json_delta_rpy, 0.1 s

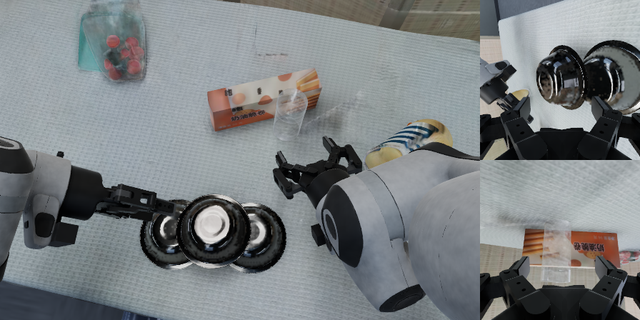R 532 -27 92, 73 47 -50, -56 83 -3, 82. L 344 182 122, 16 -78 -60, -6 60 -80, 76. Camera 206 4 785, 37 10 -92, 26 -96 0

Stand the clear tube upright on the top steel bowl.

{"right": {"position": {"x": 0.5, "y": -0.1, "z": -0.8}, "rotation": {"roll": -0.1, "pitch": -0.2, "yaw": -0.2}}, "left": {"position": {"x": -1.2, "y": 4.8, "z": 4.0}, "rotation": {"roll": 0.5, "pitch": -2.0, "yaw": -1.6}}}
